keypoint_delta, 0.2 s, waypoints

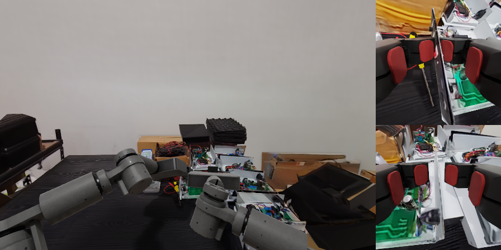R 128 475 773, 12 44 89, 99 -2 -12, 9. L -14 501 783, 35 59 73, 93 -29 -21, 2. Base. Camera 586, 1 28 96, 100 -3 0

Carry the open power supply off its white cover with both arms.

R500505500468500505533499496 L499499501496500501505498499 B500500500
